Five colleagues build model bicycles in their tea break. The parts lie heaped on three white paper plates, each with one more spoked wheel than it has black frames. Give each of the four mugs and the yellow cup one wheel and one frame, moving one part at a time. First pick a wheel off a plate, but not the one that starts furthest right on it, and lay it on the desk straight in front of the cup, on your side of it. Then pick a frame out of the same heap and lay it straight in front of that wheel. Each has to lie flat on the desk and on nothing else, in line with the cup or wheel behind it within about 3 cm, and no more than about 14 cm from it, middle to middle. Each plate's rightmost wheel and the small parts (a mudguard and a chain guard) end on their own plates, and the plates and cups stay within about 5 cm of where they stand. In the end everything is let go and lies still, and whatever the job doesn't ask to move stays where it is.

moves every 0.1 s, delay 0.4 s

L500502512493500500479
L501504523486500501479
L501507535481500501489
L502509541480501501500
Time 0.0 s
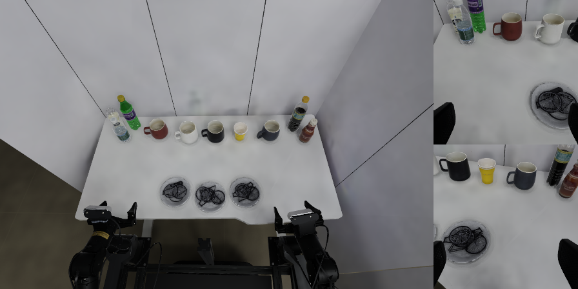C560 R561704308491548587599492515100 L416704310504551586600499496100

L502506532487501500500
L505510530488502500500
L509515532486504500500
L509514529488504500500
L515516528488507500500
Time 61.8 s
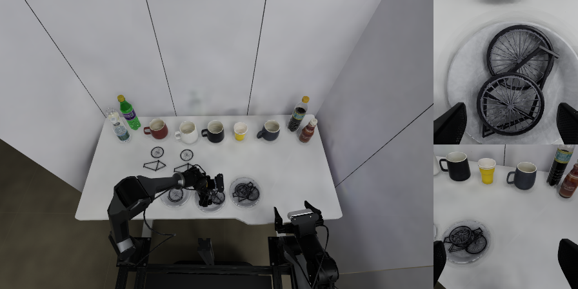C560 R561704308491548587599492515100 L489760336515599504508503400079

L497507500
L497507500
L497506500
L498505500
L498503500500500501482
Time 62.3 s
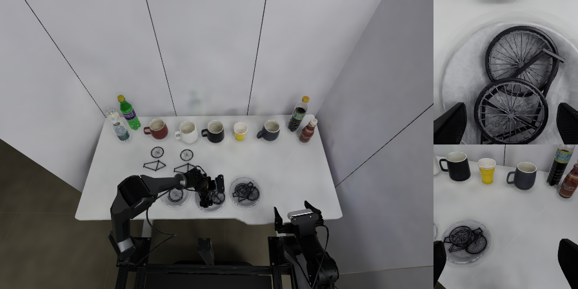C560 R561704308491548587599492515100 L490763336515599505508503400079

L499501500500500501482
L500500500500500500490
L500500500500500500495
L500500500500500500495
L500500500500500500495
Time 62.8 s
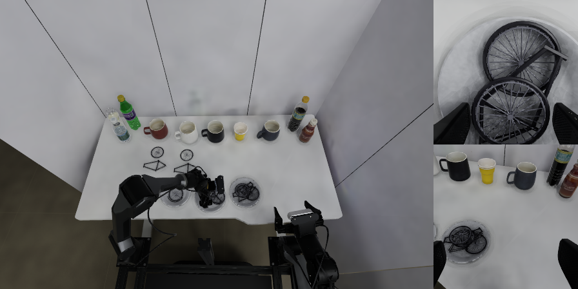C560 R561704308491548587599492515100 L489764336514599504508503400069

L500494500500500500505
L500488500
L500477500
L501466501
L502471501
L502481501
L501490501
L501492501
L502492502
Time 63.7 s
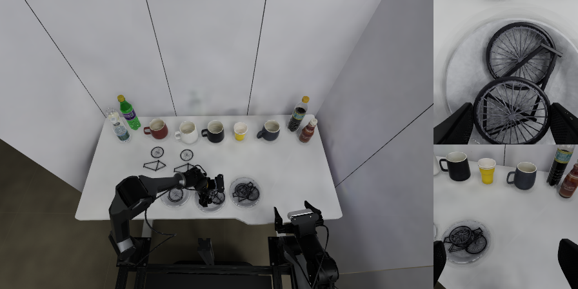C560 R561704308491548587599492515100 L489760336514599504508503400066

L502493502
L501496501
L500498500
hold
hold
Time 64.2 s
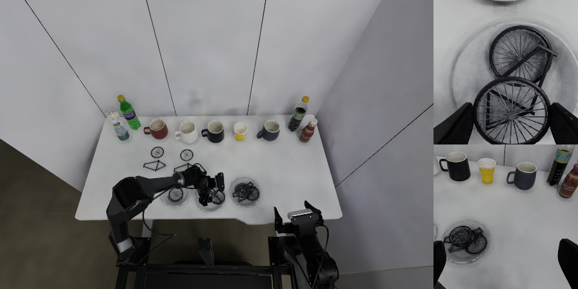C560 R561704308491548587599492515100 L489757336514599504508503400066

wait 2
L501500511500494500500
L502500523500487499500
L503501536500484499500
L501505543499483500500
L500507544499485501500
L500507544499485501500
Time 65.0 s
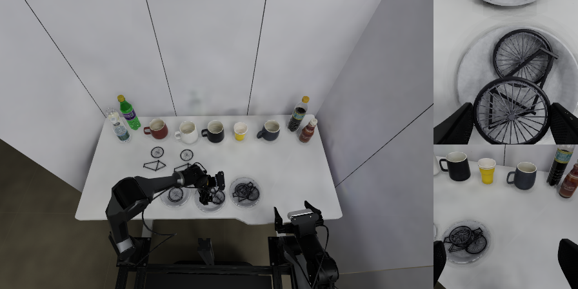C560 R561704308491548587599492515100 L490755337514599505509504400066

L500507543499486501500
L500507544499486501500
L498507530499490501500
L498508531498490501500
L499509534498489501500
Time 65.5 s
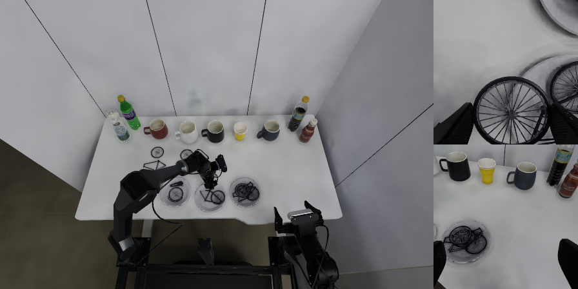C560 R561704308491548587599492515100 L493755355515598509532504405066

L500510542498487500500
L498509530499490500500
L498510530499490500500
L499512533499488500500
L500513538499487500500
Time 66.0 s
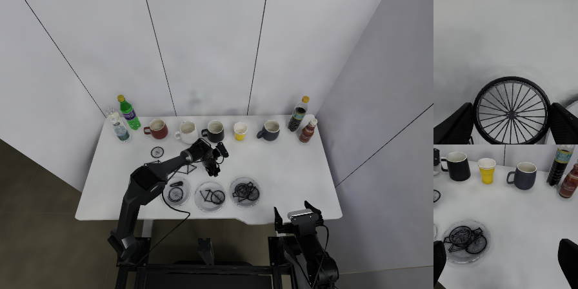C560 R561704308491548587599492515100 L494756370514598512546504411066

L497511527498490501500
L496513522498490501500
L497514519498490501500
L497515519499490500500
L496515516499491501500
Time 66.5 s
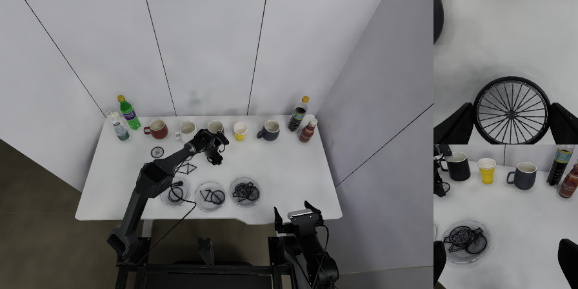C560 R561704308491548587599492515100 L496758384513598514559503419066

L496512513499493501500
L496512509499495501500
L495513506499497501500
L495514505
L496514506500498500500
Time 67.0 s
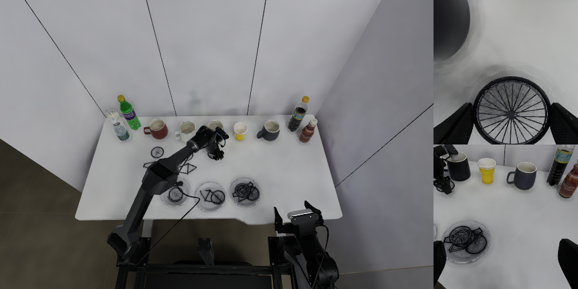C560 R561704308491548587599492515100 L496761390511598514567503426066

L496512506
L497510506
L497509506
L497508505
L497508505
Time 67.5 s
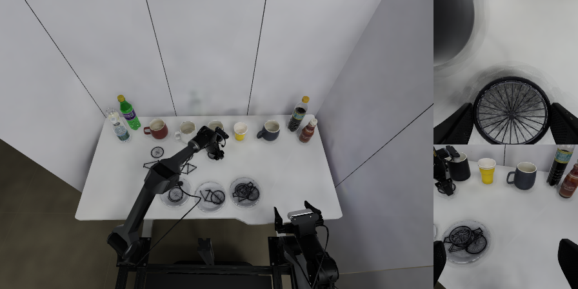C560 R561704308491548587599492515100 L496765392510599513570503429066

L497508504
L497508504
L497508503500499500514
L496508503500499500514
L497507503500499500509
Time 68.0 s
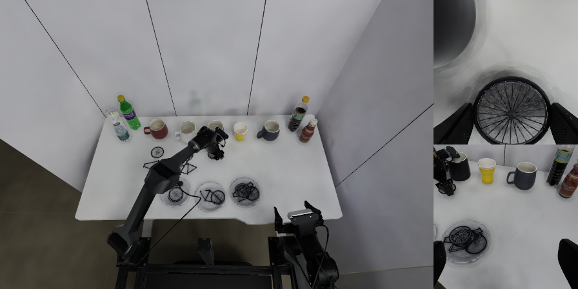C560 R561704308491548587599492515100 L496765392510599514570503429066

L498505502
L499503500
hold
hold
hold
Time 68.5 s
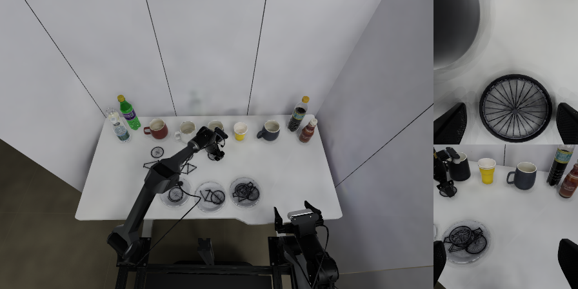C560 R561704308491548587599492515100 L495767393510599514571503430079

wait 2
L500490496499499500500
L499480493
L498475480497496501460
L497472468496494501460
L498475462495494502460
L498481457495494502468
L497485455495494502481
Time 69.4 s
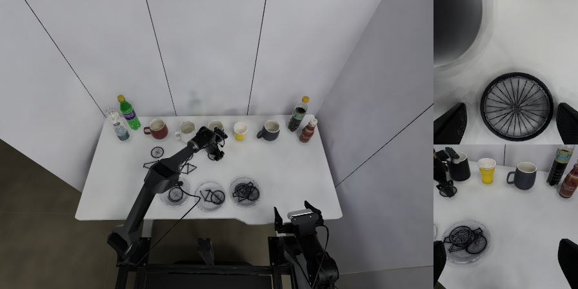C560 R561704308491548587599492515100 L495765393510599514572502431072

L497488454496494501493
L498490455497494500500
L499492456497494500500
L499494456497493500500
L499496456497493500500
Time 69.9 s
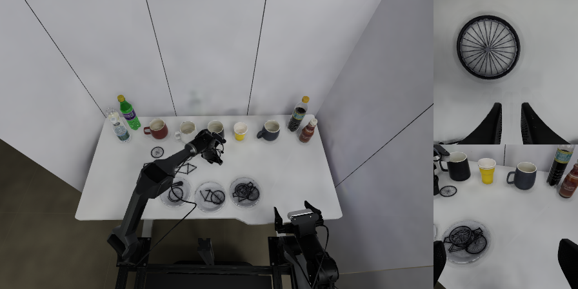C560 R561704308491548587599492515100 L492758377505600507578500438016

L499498455497493500500
L499498457497494500500
L501498471498496500500
L501499475498496500500
L501499478498495499500
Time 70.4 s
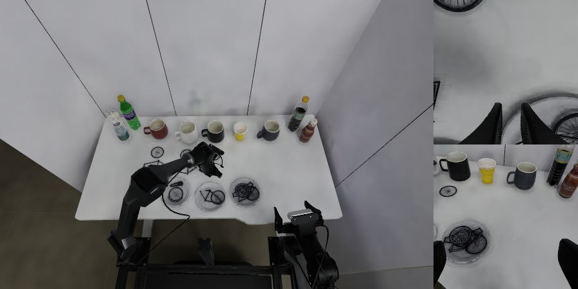C560 R561704308491548587599492515100 L490757361503600503583499445015

L500500477497495499500
L502500479497496499500
L503499482498496499500
L503499485498496499500
L503499487497496499500
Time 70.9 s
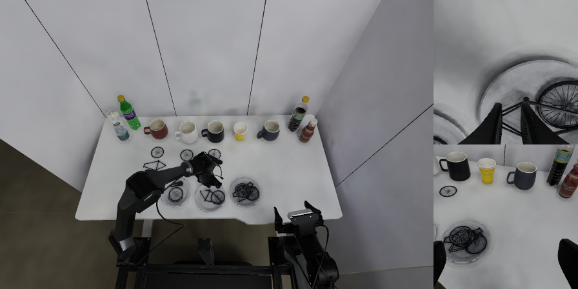C560 R561704308491548587599492515100 L489758347501600499587499451015

L503499488497496499500
L502499487497496499500
L502499487497496500500
L503499489497497500500
L503498492
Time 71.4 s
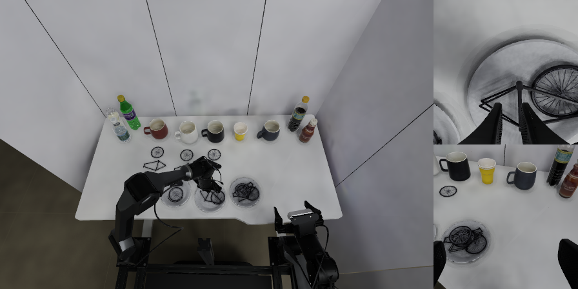C560 R561704308491548587599492515100 L488759342501600497590498456015

L502498493
L502498494
L502498494
L502498494
L502498495
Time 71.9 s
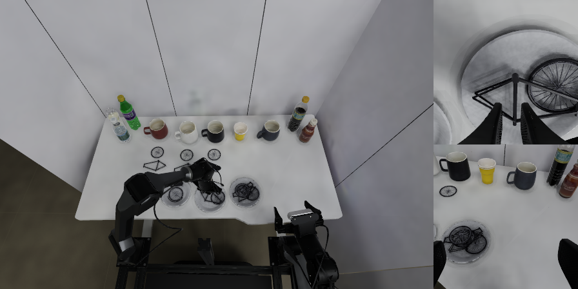C560 R561704308491548587599492515100 L488759340501600495592497460015

L501498496
L501498498
L500499498
hold
hold
hold
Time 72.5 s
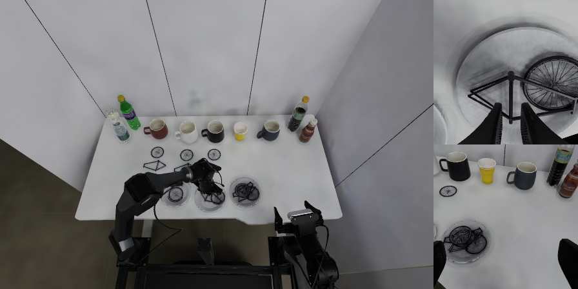C560 R561704308491548587599492515100 L489759339501600494592496460015

hold
L499508500501500501500
L499517500503501502500
L500521500503501502500
L500523502503501502500
L501517504
L501512504
L501508504
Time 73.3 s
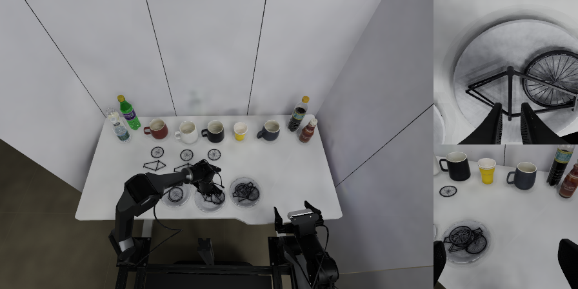C560 R561704308491548587599492515100 L489760337500600493592497461015

L501507503
L501507503
L501507503
L501507503
L500506503
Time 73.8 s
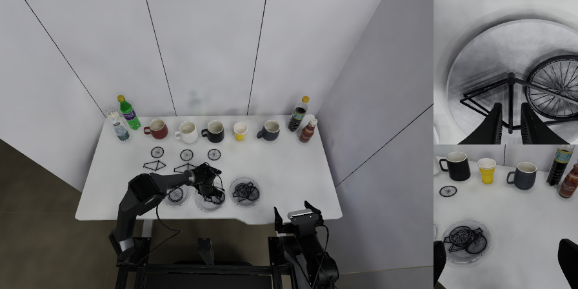C560 R561704308491548587599492515100 L489764337499600495592499461015

L500505503501501500485
L500503502500500500485
hold
hold
hold
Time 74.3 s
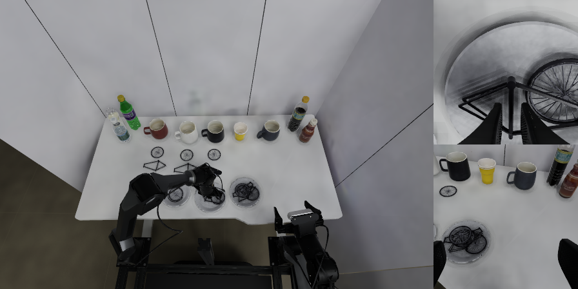C560 R561704308491548587599492515100 L489765337499600495592499460010

hold
L500495501
L500489501
L500478501
L501467501
L500470501
L500477501
L500486500
L500489500
L501490500
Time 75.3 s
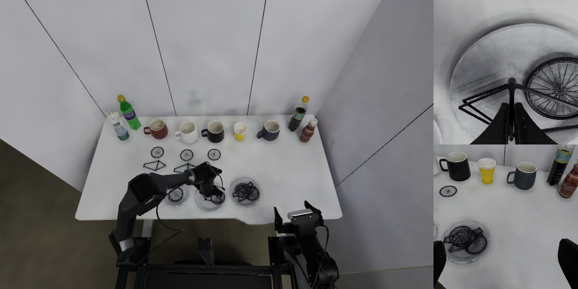C560 R561704308491547587599492515100 L489763338498600495592500460004

L501490500
L501491500
L501494500
L501497500
hold
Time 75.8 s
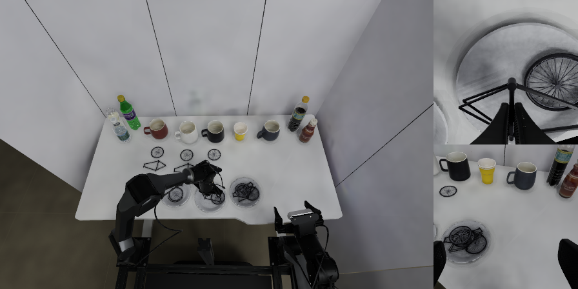C560 R561704308491547587599492515100 L489759338498600496592500460004

hold
hold
L501501508501492500497
L502501516502484499497
L503501530502478499497
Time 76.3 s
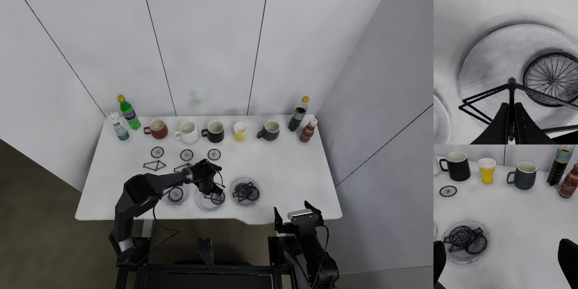C560 R561704308491547587599492515100 L489757338499600496592500460004

L502504539502476500497
L500506532501482501497
L499508533501483501497
L500509536500482501497
L500508534500484501497
L499510536501482502497
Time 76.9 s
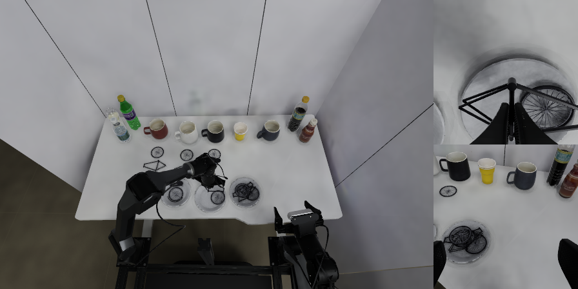C560 R561704308491547587599492515100 L491756347502600499598497480004

L499511534501482502497
L499512530501483502497
L497513526501484501497
L496514521500484501497
L497514518500485501497
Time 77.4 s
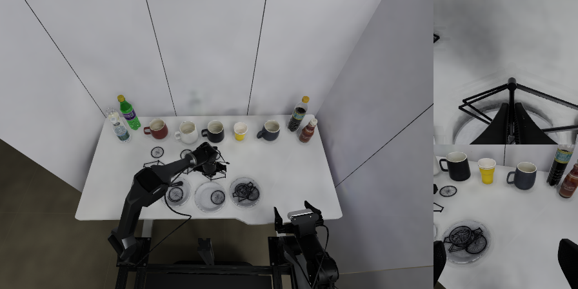C560 R561704308491547587599492515100 L493757362503600501600497503004

L497513514500488502497
L496513510500492502497
L496514507500495502497
L495515506500496502497
L496515506500497501497
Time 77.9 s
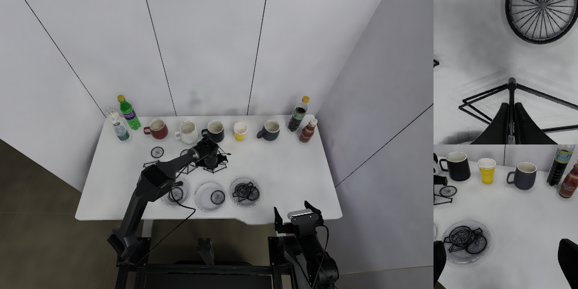C560 R561704308491547587599492515100 L494760370503600503597496523004

L496512506
L497510505
L497509504
L498508504
L498508504
